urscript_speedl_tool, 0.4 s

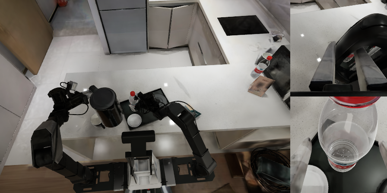R -91 898 540, -71 44 56, 62 0 79, 92. L -315 703 489, 64 27 72, 76 -35 -55, 29. Camera 1022, -2 84 54, 100 2 0

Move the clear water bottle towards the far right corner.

speedl(in_tool([0.009, -0.001, 0.027, 0.00, -0.01, 0.00]), a=5) # right
rq_move(39) # right
speedl(in_tool([0.000, 0.000, 0.000, 0.00, 0.00, 0.00]), a=5) # left
rq_move(255) # left
